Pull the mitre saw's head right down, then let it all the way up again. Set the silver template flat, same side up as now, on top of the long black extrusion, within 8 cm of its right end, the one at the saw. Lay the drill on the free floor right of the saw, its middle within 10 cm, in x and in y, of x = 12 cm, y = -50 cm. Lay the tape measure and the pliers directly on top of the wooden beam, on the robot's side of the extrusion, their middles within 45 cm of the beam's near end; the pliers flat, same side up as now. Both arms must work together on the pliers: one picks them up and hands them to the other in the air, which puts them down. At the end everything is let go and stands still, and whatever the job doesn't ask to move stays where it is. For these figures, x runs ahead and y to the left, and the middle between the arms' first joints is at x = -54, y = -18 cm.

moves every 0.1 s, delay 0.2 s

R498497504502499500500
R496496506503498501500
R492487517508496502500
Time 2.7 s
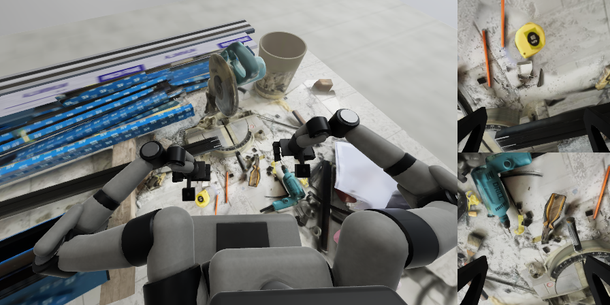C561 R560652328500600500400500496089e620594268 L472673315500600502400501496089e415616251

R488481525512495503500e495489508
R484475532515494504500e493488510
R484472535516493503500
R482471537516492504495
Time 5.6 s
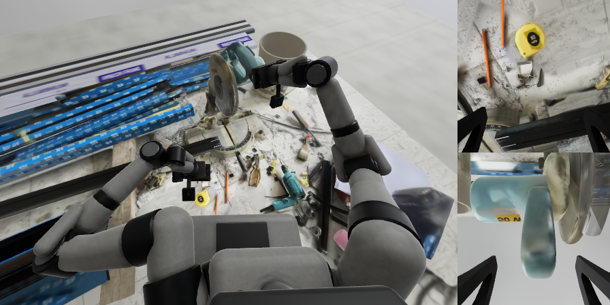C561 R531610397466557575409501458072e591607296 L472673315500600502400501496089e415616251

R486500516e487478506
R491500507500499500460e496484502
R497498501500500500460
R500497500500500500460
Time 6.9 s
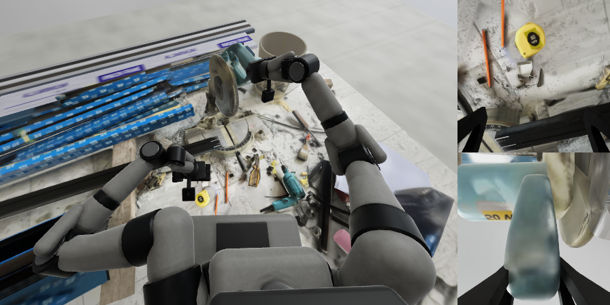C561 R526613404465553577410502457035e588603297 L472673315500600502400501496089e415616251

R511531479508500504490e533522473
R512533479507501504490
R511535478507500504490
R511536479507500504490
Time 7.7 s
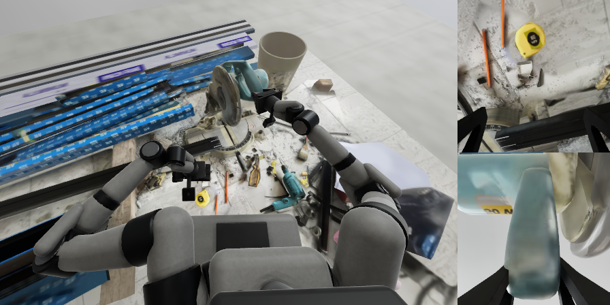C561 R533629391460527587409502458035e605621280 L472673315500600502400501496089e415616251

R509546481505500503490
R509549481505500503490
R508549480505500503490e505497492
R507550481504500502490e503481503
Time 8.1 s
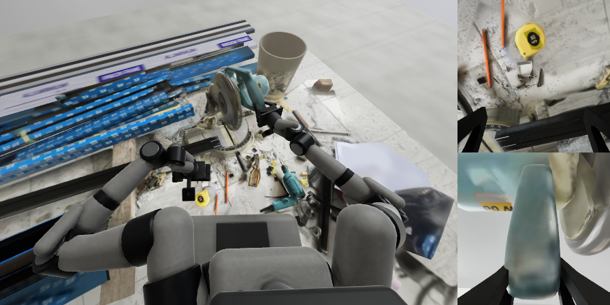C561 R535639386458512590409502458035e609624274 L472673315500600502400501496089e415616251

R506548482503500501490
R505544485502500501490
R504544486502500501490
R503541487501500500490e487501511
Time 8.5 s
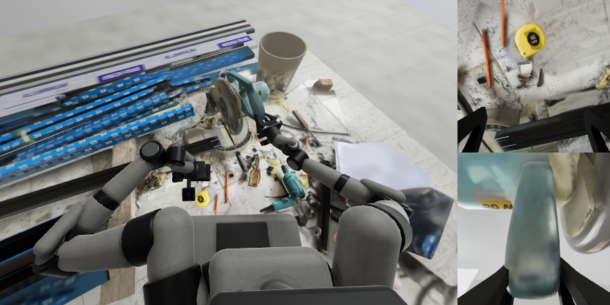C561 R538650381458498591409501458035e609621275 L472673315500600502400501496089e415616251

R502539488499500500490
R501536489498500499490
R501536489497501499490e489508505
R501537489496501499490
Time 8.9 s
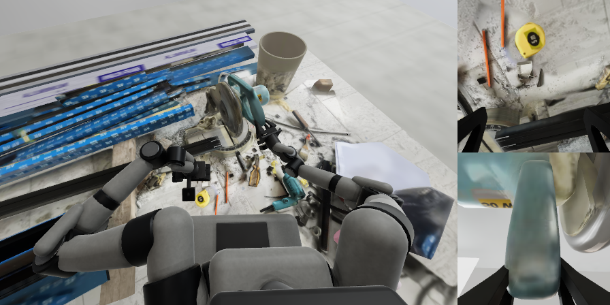C561 R539656379457488590410502457035e604620279 L472673315500600502400501496089e415616251

R500534490495500498490
R500528492494500498490
R500524494493501498490e495493506
R499515496492501497490e496483508
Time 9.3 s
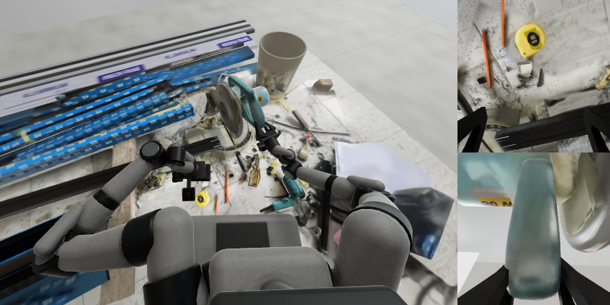C561 R539658378458486589410502457035e602620281 L472673315500600502400501496089e415616251

R498506497492500496490
R496496500492500496490
R496490501492500496490
R496486503491500496490e502466505
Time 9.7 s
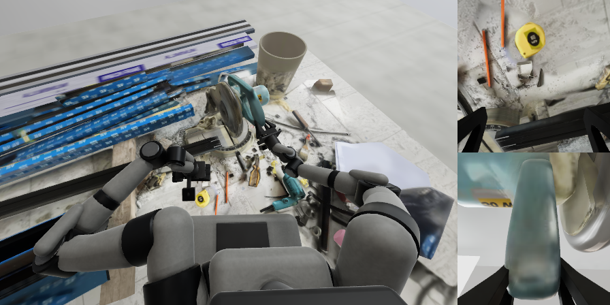C561 R538654380457490590410501457035e602612283 L472673315500600502400501496089e415616251

R496483505492501496490e500464505
R495478508493501496490
R495475509493500497490
R494474510493500497490
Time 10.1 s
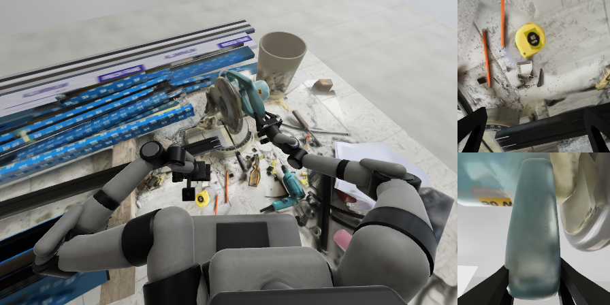C561 R537645383458498591409502458035e603601284 L472673315500600502400501496089e415616251

R494472512494500498490
R493469515495500498490
R492468517495500498490
R491470518494500498490
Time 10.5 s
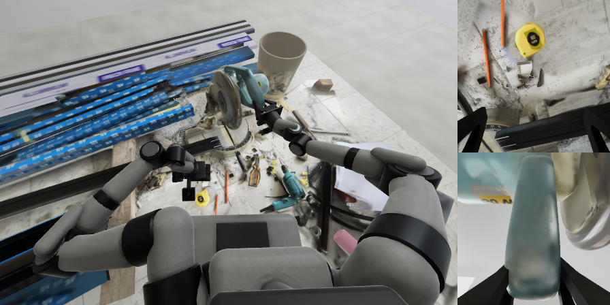C561 R534634388458507590409502458035e602591285 L472673315500600502400501496089e415616251

R490469520495500498490
R489470520496500499490
R489471521496500499490
R489476519496500499490
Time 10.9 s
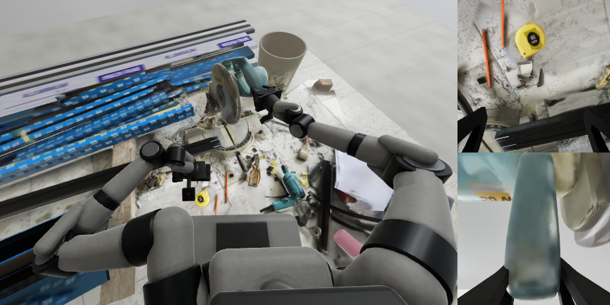C561 R531623395458516589410501457034e599585286 L472673315500600502400501496089e415616251

R491478518497501499490
R492485513498500499490
R493488510498500500490
R496494505499500500531
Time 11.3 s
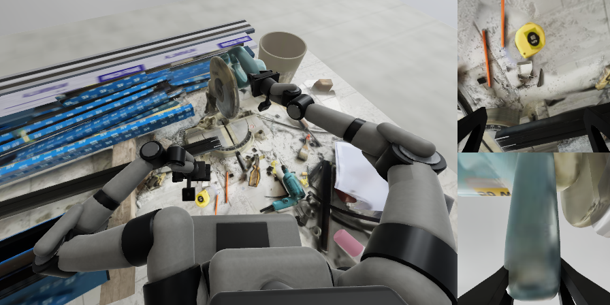C561 R526613403458521588410502457034e594581290 L472673315500600502400501496089e415616251

R498497502499501500531
R499500500499500500529
R499500500499500500509
hold
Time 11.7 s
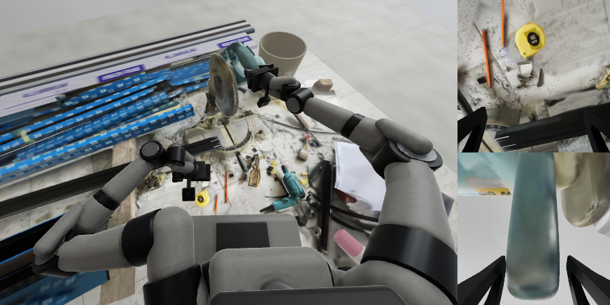C561 R526611404458522588410502457060e592580291 L472673315500600502400501496089e415616251

hold
hold
R502499494498500500500
R504497489497500499500
R510492478494500497500
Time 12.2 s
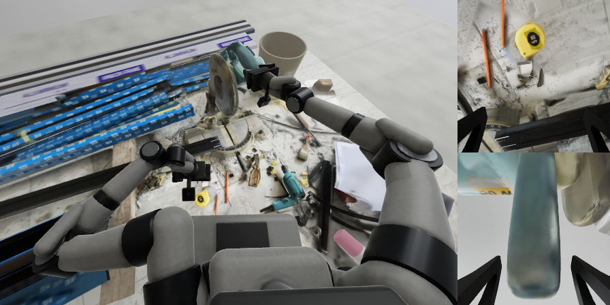C561 R526611404459522588410501457064e593579290 L472673315500600502400501496089e415616251

R514491472492501496500
R514491477494501496500
R514493482496501497500
R511498482495501497500
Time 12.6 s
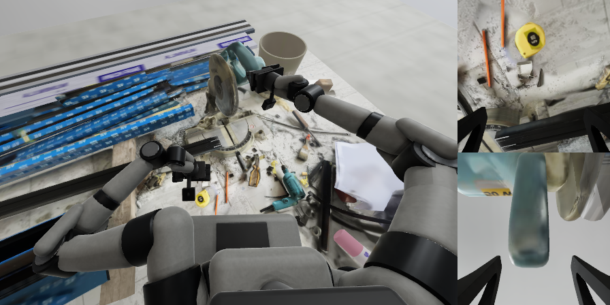C561 R530606396459531586410501457064e597573284 L472673315500600502400501496089e415616251

R509499483495500497500
R507496487496500498500
R506498489497500499500
R504502490497500499500
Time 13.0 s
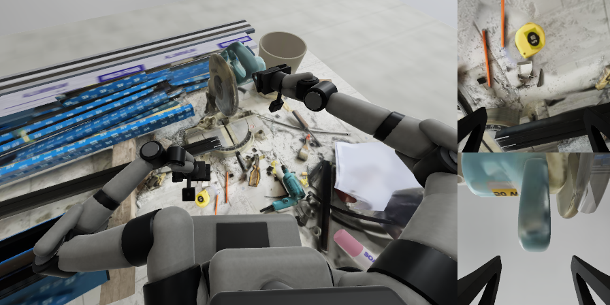C561 R533604391461536585410501457064e600568280 L472673315500600502400501496089e415616251

R504503491497500498500
R503502492497500498500
R503501492e505500495
R503501492e506500495
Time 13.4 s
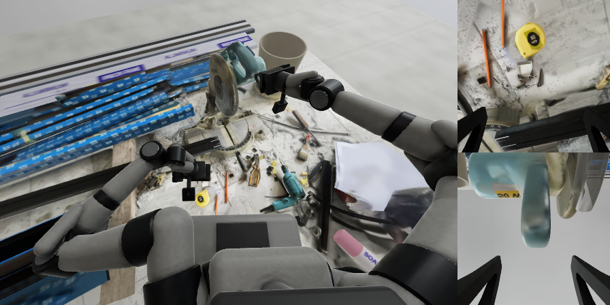C561 R534603388461539583410501457064e601566277 L472673315500600502400501496089e415616251

R504500494498501499500
R504504496
R501504497
R500502498
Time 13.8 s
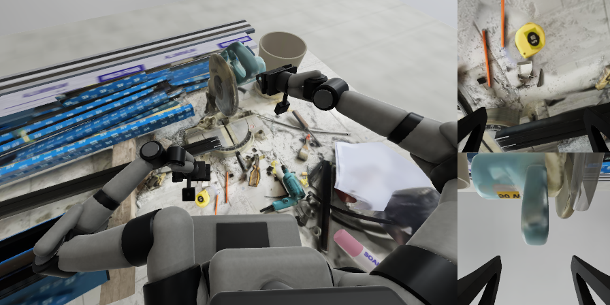C561 R535603386462542583409502458064e603565275 L472673315500600502400501496089e415616251

R500502499
R500502499
R500503499
R500503499
R500503499
R501503499
R501503499
R500502499
R500502499
R500502499
L500502501e500501500
L500507504501498500500e501503500
L499514507501496500500e502506500
L499521511502494500500e504510501
L500528514503493499500e505513501
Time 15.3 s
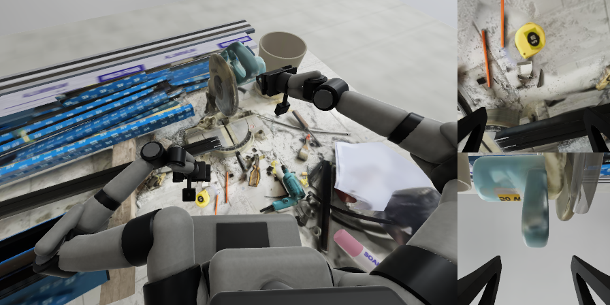C561 R535603385462542583409502458064e603565275 L472675315500600502400500495089e415616251

L501532515504492499500e506515501
L500536516504492500500e508517501
L502538515505493501500e509518502
L504540515506494501500e510518502
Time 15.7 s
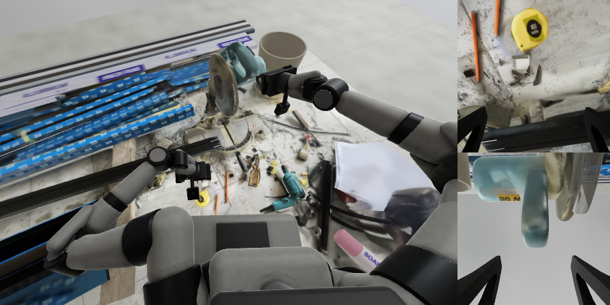C561 R535603385462542582409502458064e603565275 L471688321499600508401500485089e417622252

L506539514508496501500e510517502
L506538513508498501500e511517501
L508535511508499501500e511517501
L510532510508500501500e511516502
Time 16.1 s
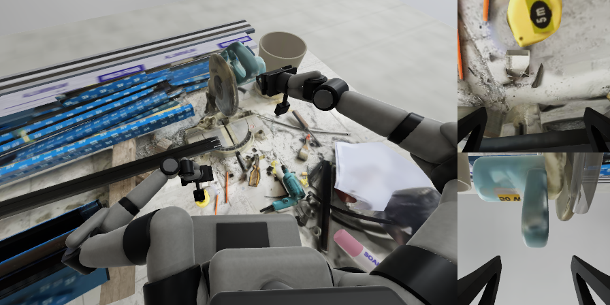C561 R535603385462542583409502458064e603565275 L472704326495598517402499480089e421628253

L512529507507502500500e510514501
L511524506507503500500e509512501
L510518505506503501500e508509501
L509513502504502500500e506507501
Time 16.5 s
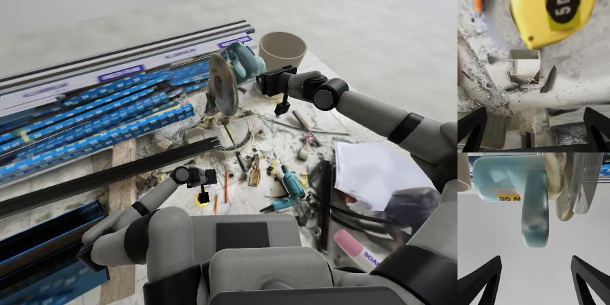C561 R535603385462542583409502458064e603565275 L475714329494596527402499481089e425633253

L506508502e504505501
L502504502e502502500
L501502502
hold
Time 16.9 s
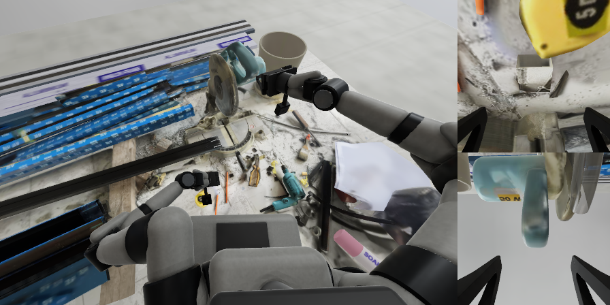C561 R535603385462542583409502458064e603565275 L478719330495595531401500484089e426636254

hold
hold
hold
hold
hold
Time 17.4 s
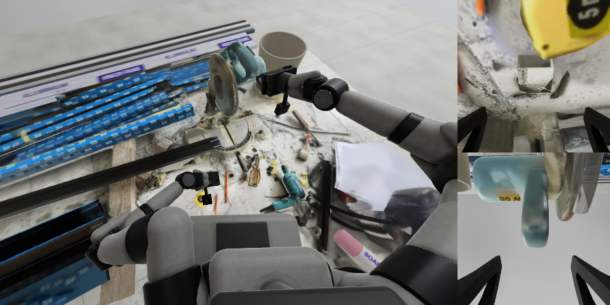C561 R535603385462542583409502458064e603565275 L478719330495595531401500484089e427636254

hold
L499506503501501500492
L498511506501501500492
L497520508500501500483
L499524510500502500488
L500523507499501500492
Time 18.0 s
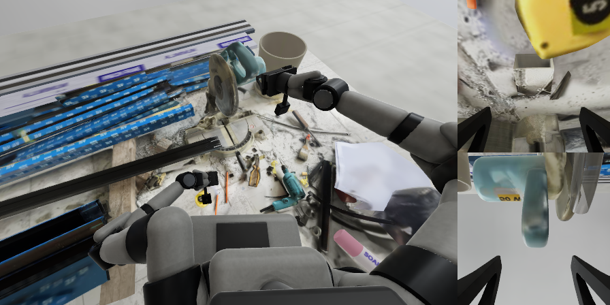C561 R535603385462542583409502458064e603565275 L477724333495594532401500484076e429638254

L502519505
L502515503
L501514501
L501508499500501500460
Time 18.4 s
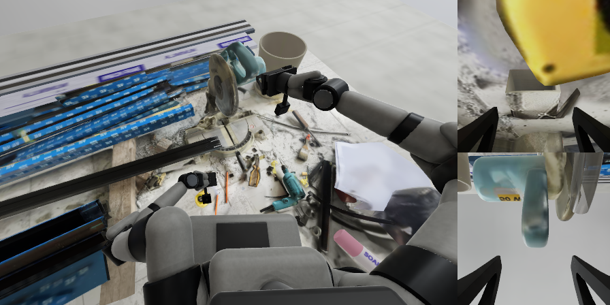C561 R535603385462542583409502458064e603565275 L477732335495595532401500485068e433642256

L501502499500501500460
L501500499500500500460
L501500499500500500460
L501500498500500500460
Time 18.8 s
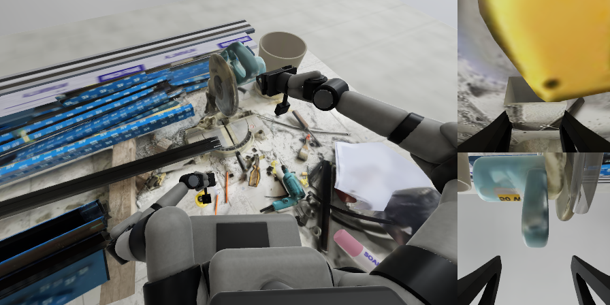C561 R535603385462542583409502458064e603565275 L477734335495594532401500485042e434643257

L501500498499500500460
L500494498
L501488498
L503475503
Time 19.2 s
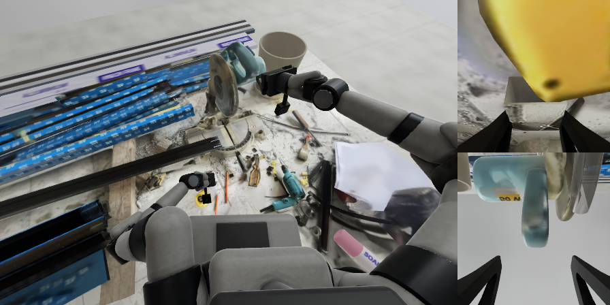C561 R535603385462542583409502458064e603565275 L477734335495594532401500485042e434643257

L502467507
L505465518501498501490
L508468527501495501490
L512474528500494500490
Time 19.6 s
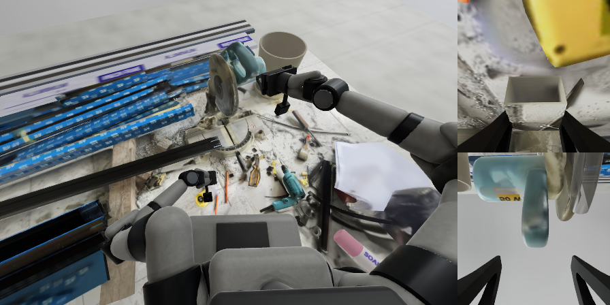C561 R535603385462542583409502458064e603565275 L478726336495595531401500485042e433641258

L516475530500494499490
L513477530500494500490
L514477530500495500490
L515476531500495500490
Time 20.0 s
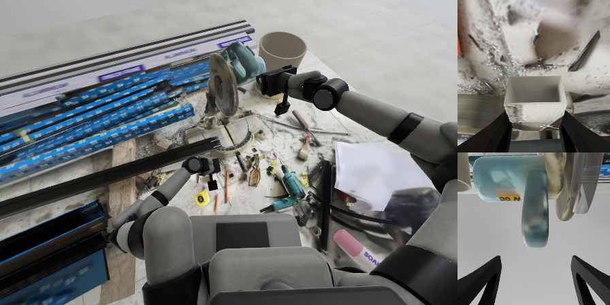C561 R535603385462542583409502458064e603565275 L482715349491595531403499475042e437640265

L514476531500494500490
L511478533500494499490
L509480534500494499490
L504487521500497500490
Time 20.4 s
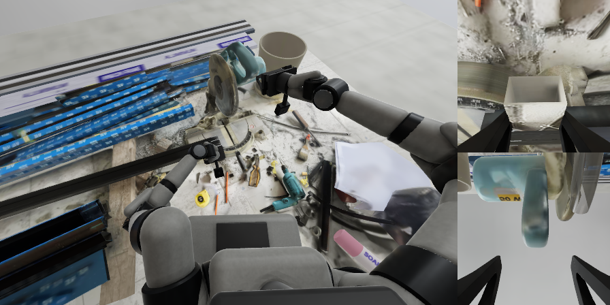C561 R535603385462542583409502458064e603565275 L487708359489595531405499468041e443640273

L503488521
L500490524500500500490
L499491523
L501489522
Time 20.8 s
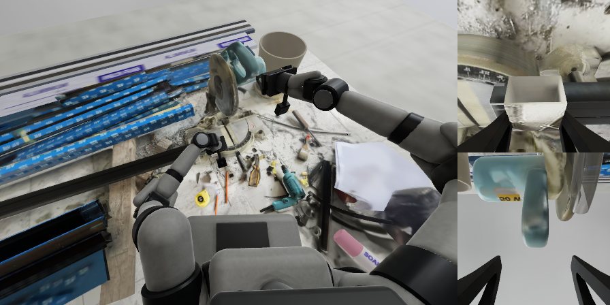C561 R535603385462542583409502458064e603565275 L487704369487595529407499464041e449638280

L499494518
L495496516
L497494514
L500495512
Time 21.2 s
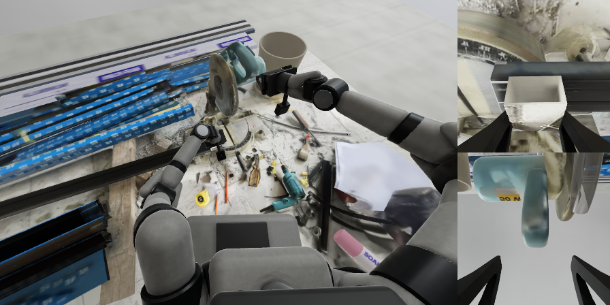C561 R535603385462542583409502458064e603565275 L486702376487595530407499463041e453634285

L499497508
L499497506
L499497506
L498497506
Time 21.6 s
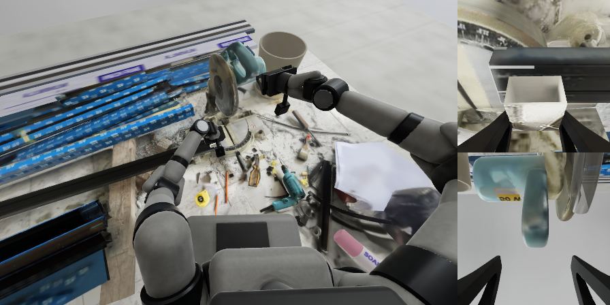C561 R535603385462542583409502458064e603565275 L485701380488595530407499463041e456631289

L498497506
L499497506
L498498506
L500497504
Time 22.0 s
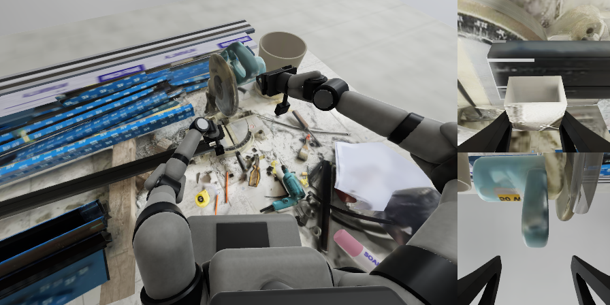C561 R535603385462542583409502458064e603565275 L484701382487595530407499463041e458630290

L500497502
hold
hold
L500498500
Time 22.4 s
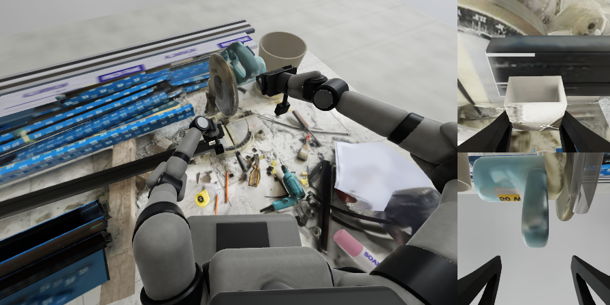C561 R535603385462542583409502458064e603565275 L484701383488594530407499463041e459629291

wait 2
L499505500
L498511500
L498514499499501500490
L499512499
L500508500
L501504501
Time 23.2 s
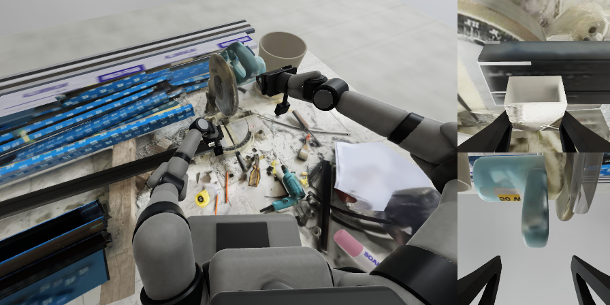C561 R535603385462542583409502458064e603565275 L483706383488595530407499464041e460629291

L501502501501500500524
L500500501501500500524
L500500501500500500522
L500499501500500499505
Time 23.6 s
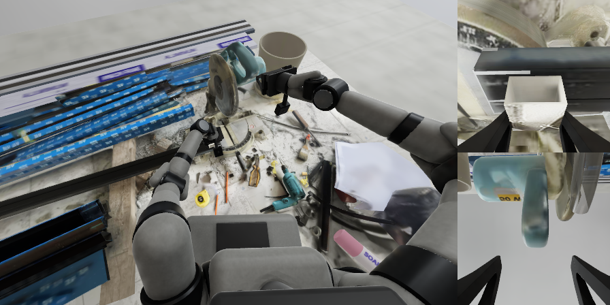C561 R535603385462542583409502458064e603565275 L484707383488595530406499465059e461629292

hold
hold
hold
L501493499
